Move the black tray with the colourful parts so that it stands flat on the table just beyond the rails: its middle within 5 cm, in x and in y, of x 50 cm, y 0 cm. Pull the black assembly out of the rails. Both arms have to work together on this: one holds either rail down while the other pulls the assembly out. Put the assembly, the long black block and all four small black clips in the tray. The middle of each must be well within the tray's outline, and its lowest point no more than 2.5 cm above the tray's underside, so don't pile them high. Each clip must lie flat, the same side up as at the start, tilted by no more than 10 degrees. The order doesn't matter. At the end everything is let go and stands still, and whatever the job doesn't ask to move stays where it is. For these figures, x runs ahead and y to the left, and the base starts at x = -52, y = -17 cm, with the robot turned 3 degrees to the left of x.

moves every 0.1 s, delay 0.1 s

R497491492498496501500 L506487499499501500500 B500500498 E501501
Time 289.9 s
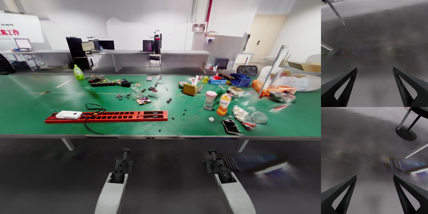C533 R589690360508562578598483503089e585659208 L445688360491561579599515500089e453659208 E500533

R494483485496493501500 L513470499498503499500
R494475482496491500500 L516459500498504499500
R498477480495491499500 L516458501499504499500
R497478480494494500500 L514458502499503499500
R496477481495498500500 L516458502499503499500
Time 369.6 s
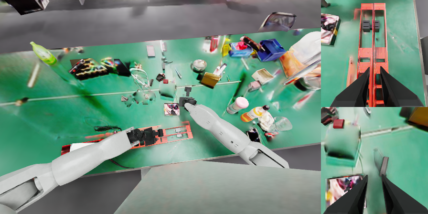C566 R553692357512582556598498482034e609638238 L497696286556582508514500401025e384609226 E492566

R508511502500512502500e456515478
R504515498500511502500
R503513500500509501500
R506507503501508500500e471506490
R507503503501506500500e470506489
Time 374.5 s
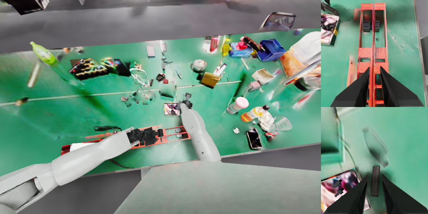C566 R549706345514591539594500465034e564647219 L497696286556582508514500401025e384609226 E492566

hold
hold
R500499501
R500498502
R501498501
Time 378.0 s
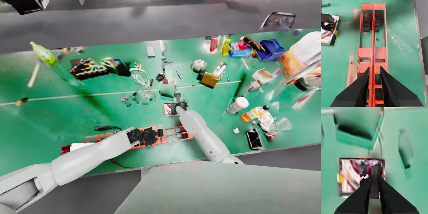C566 R533703344499591542600500503018e584646225 L497696286556582508514500401025e384609226 E492566

hold
hold
R501499500500500500514
R500499500500500500514 L500499500
R501491500500500500512
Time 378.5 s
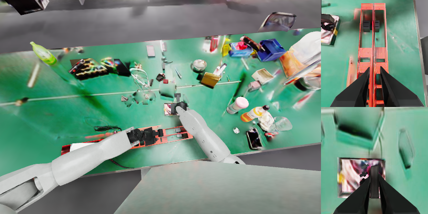C566 R533703343499591542600500503029e585646225 L497696286556582508514500401025e384609226 E492566

R500481501
R500474489500498500500
R497473476500497501500e510498481
R497483475
R500496470499497500500
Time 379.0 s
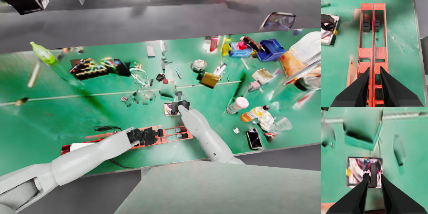C566 R532693339496590543600502505030e587646221 L497696286556582508514500401025e384609226 E492566

R504499466
R503498464500497499500
R500500461499497499500
R501500461499497499500
R502499465
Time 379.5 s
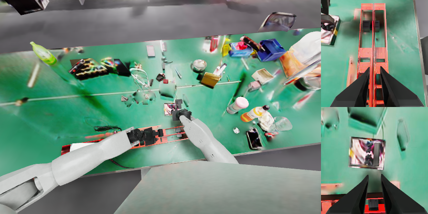C566 R533693323495591542600501509030e593644209 L497696286556582508514500401025e384609226 E492566

R502499464500498500500
R501499462500497500500
R502498464
R502502468
R501503475500498500500
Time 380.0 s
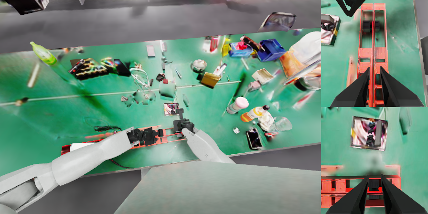C566 R533694308495591542599500512030e599641198 L497696286556582508514500401025e384609226 E492566

R500503478
R501501483e505493486
R500500486e501494487
R499500489500499500500
R498502494
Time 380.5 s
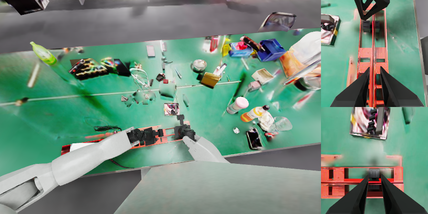C566 R534696300494591541599500514030e602638192 L497696286556582508514500401025e384609226 E492566

R498503498
R500505499
R500506499
R500505499e496499497
Re496499497
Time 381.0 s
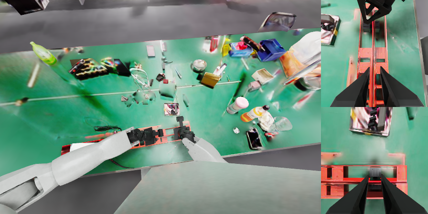C566 R533699299494591542599500515030e603638191 L497696286556582508514500401025e384609226 E492566

hold
R498498498
R498498498
R498498498
R498498498
R499498499
hold
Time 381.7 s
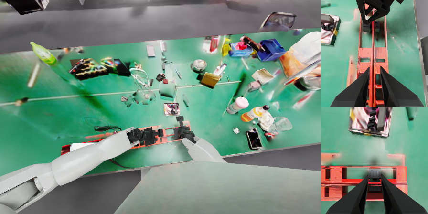C566 R533699300494590542599500514030e602638191 L497696286556582508514500401025e384609226 E492566

hold
hold
R500502502500501500524 L500505503500500500514
R499505505500501500524 L500512506500500500514
R499504504500501500514 L500510505500500500509
R500506503 L501506501
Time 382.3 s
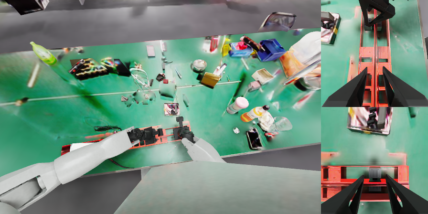C566 R534702299495591541599499514053e601638191 L496700288556583508515500401038e385610226 E492566

R499507504 L501505499
R499506504 L501505499
R501506503 L500505498
R500505503 L500503498
R500505503 L500503497
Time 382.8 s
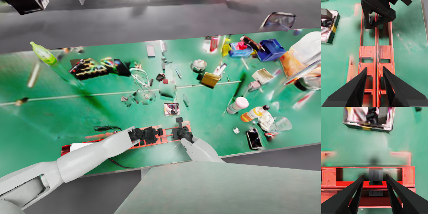C566 R533705299494591541599500513053e601639192 L497702289556582508514500401038e386611227 E492566

R500506503 L501503497
R501504504e496499499 L501503498
R501502503e497499499 L501502498
L501502497
L501502498
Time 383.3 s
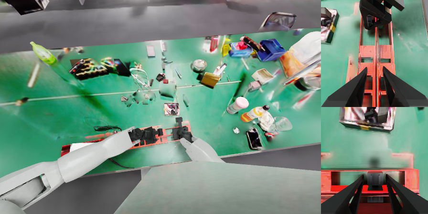C566 R533707300494591542599500513053e600639192 L497702289556582508514500401038e386611227 E492566

L501502498
L501502498
L501502498
L501502498
L501502497
L501502497
L501502498
L501502498
L501502498
L501502498
R500499500500500500460 L501502498
R500499500500500500460 L501502498
R500498500500500500461 L501502498
R499499499500500501466 L501502498
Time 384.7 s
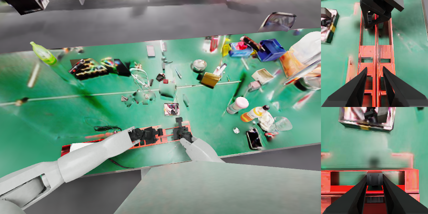C566 R533707300495591542599500513035e600639192 L497702289556582508514500401038e386611227 E492566

R500499500500500501467 L501502498
R500498500500500500467 L501502498
R500495500 L501502498
R500492500 L501502498
R500488500 L501502497
R499483500 L501502498
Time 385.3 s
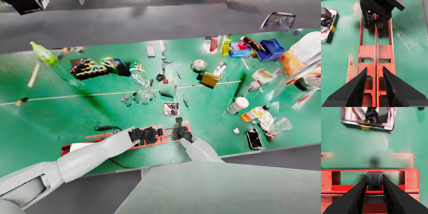C566 R533706301494591542599500514035e600639192 L497702289556582508514500401038e386611227 E492566

R499480500 L501502498
R499479499 L500502498
R499477499 L501502498
R499477499 L501502498
R500485499 L501502498
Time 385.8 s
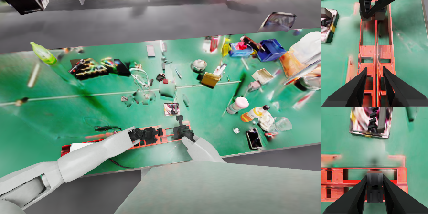C566 R533696301494591542599500514035e600639191 L497702289556582508514500401038e386611227 E492566

R501494499 L501502498
R501498499 L501502498
R502499499 L501502498
R502499499 L501502498
R502499499 L501502498
L501502498
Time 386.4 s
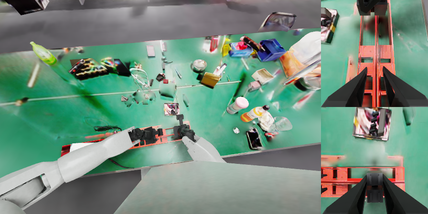C566 R533695301494590542599501514035e598639191 L497702289557582508514500401038e386611227 E492566

L501502498
L501502498
L501502498
L501502498
L501502498
L501502498
R495498514 L501492498
R489499528500502500490 L501483498
R486497535 L500479498
R484492540502503501490 L495477498
R484494539 L488476501
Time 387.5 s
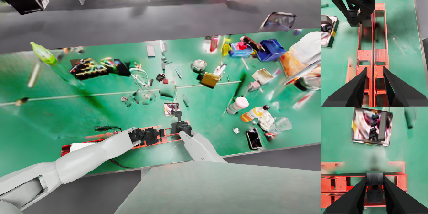C566 R530696310495591542599500511035e591642197 L499697286557582507513500401038e384609226 E492566

R486497536500502501490 L487478502
R485496536500502501490e470507525 L484481501
R485495538501503501490e468506525 L482482499
R483494535501502501490 L481484499
R483494535501502501490 L479485500
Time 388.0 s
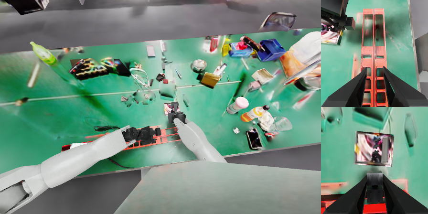C566 R524696326497591541600500507035e580646210 L491689286556582508514500401038e379603224 E492566

R484495537 L479484500
R486495536501502501490 L480485499
R486494536501502501490 L487490501
R487496532501502501490 L495495501
R488496529501502500490e479498523 L499497500
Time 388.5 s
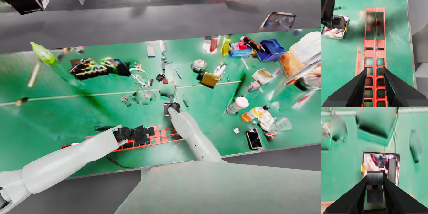C566 R519696341498591541600500505035e571647222 L484685286556583508514500401038e374597221 E492566

R490496524e483497519 L501497500
R492502513 L501497500
R494506505 L500497501
R498508502 L500498501
R500506502
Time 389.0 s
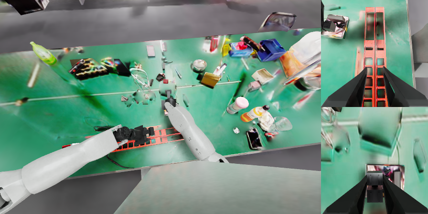C566 R516698347499591542600500503035e567647228 L484684286556583508514500401038e374597221 E492566

R501504502
R499504502
R499504502
R499504502
R500503503
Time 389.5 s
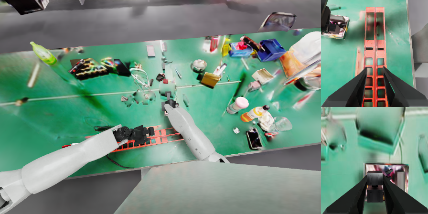C566 R517702346499591541600500503035e568647228 L484684286556583508514500401038e374597221 E492566

R500500503
R499497504 L500498500
R499497503 L500498500
R499496503
R499496503
R499497503
R499497503
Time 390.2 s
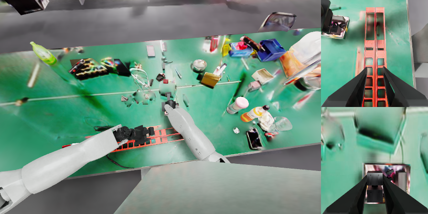C566 R517703347499591542600500503035e568647229 L484684286556583508514500401038e374597222 E492566

R499497502
R500498501
hold
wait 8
R500498500500500501514
R500498500500500501512
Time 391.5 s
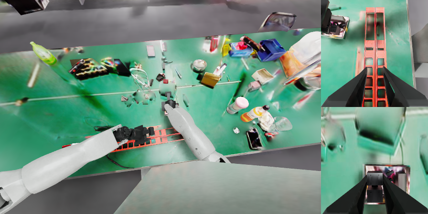C566 R516703347498591542600500503035e568647229 L484684286556582508514500401038e374597222 E492566

R500499500500501500511
hold
R499498499
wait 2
R500489500
R500479500
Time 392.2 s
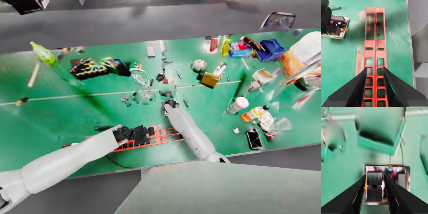C566 R517702348499591542600500503044e568647228 L484684286556582508514500401038e374597222 E492566

R502466495503499501500
R504460488505499501500
R513472476505500500500
R518487471504500500500
R520496472503500499500
